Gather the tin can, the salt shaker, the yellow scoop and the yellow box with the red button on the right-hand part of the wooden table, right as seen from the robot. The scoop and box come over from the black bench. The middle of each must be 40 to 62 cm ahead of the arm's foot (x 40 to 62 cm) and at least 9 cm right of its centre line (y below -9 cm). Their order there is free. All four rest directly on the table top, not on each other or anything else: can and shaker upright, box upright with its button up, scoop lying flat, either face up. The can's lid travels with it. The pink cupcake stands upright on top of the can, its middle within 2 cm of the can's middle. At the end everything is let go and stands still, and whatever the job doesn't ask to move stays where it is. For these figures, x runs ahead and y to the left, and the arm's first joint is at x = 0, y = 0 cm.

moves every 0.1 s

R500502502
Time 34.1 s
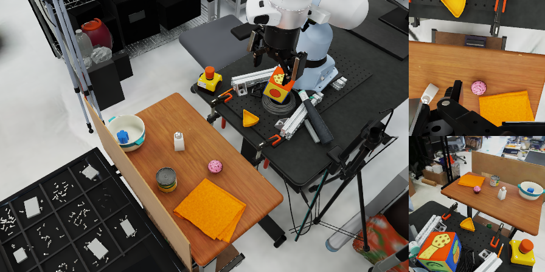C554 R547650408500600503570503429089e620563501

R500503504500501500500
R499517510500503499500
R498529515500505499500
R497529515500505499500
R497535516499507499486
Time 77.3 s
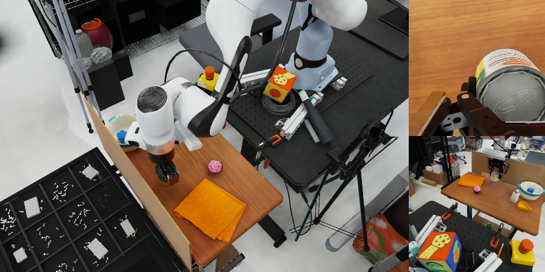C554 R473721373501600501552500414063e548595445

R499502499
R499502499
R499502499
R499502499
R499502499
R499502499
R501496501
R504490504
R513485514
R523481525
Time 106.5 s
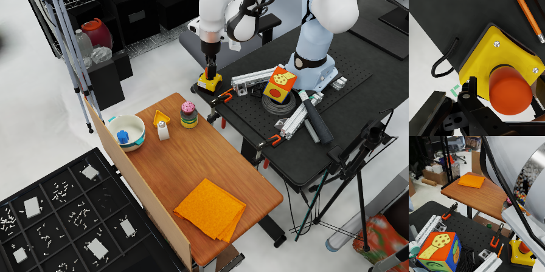C554 R508721488500600500508500400062e577563487

hold
R500499500500500500460
R501499500500500500460
R501499500500500500460
R501499500500500500460
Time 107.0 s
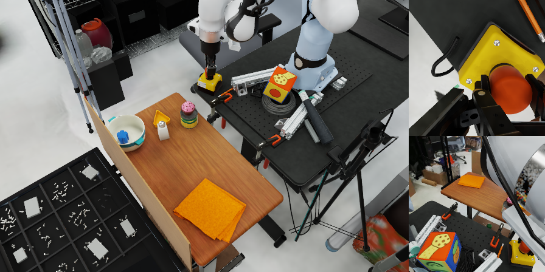C554 R508721488500600500508500400039e577563487

R501499500500500500460
R501499500500500500461
R501499500500500500461
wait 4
R501492500
R501486500
R501468500
R501451500
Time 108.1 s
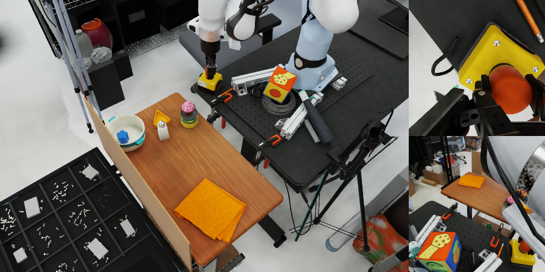C554 R508719488501600500510500400039e580562488

R500448501
R500451502
R502465504
R504479505
R504490506
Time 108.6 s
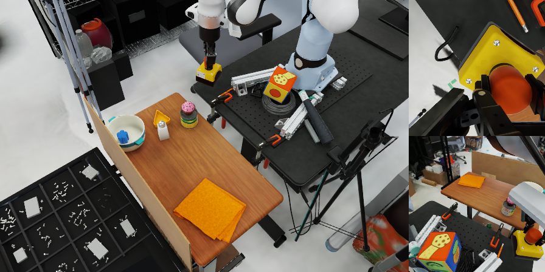C554 R507706486500600499511499401039e593560491

R505495506
R505496506
R504496506
R503496505
R502496503
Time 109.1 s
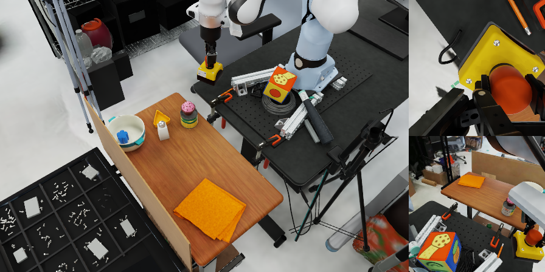C554 R508706488500600500509500400039e594560491

R501497502
R500498500
hold
hold
hold
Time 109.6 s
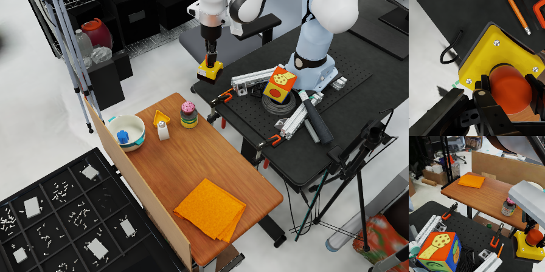C554 R509705488500600500508500400039e596560492

hold
R498495498
R495490496500502500490
R484486487500504500490
R473483477500505500490
R469484472500505500490
R464490465499506499490
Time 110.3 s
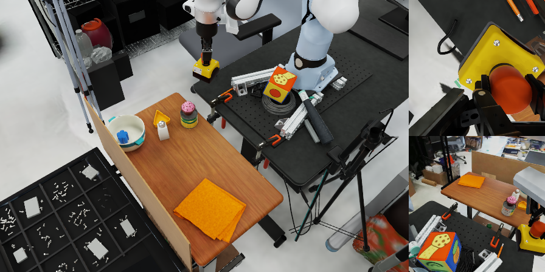C554 R503699484499600501503501400039e596560491

R462497462499507499490
R458503461499507498490
R465508468499506497490
R464512467499506497490
R462514466500506497490
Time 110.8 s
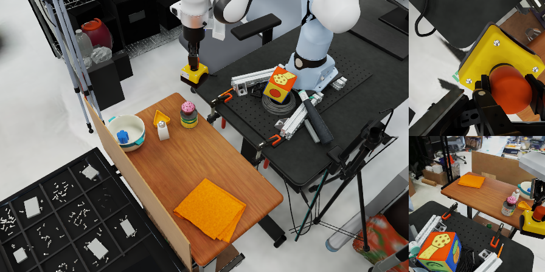C554 R492697474498600500496500400039e588561487

R459515462500507498490
R466514466499506498490
R465518465499506498490
R464521464499506497490
R465521465499506497490
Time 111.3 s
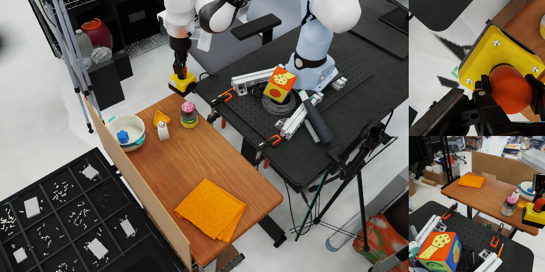C554 R481700465498600501488501401039e577563483

R469528467499506497490
R474532471499505498490
R481530477499504498490
R486530482498503498490
R489528485
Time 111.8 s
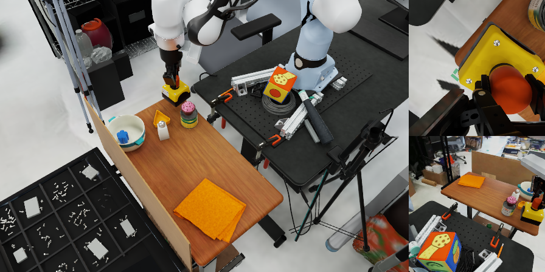C554 R476707460500600502483502401039e567567478

R491526487
R492524488
R493522488
R493519488
R493519488
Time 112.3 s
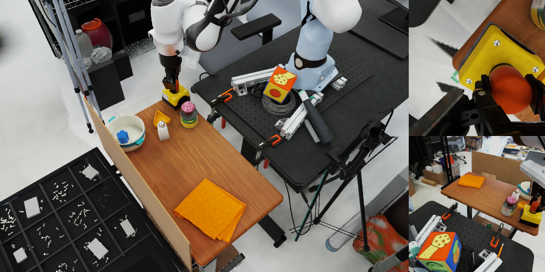C554 R475711460501600502482502402039e563569477

R494519488
R494520488
R494517488
R494515488
R494512488
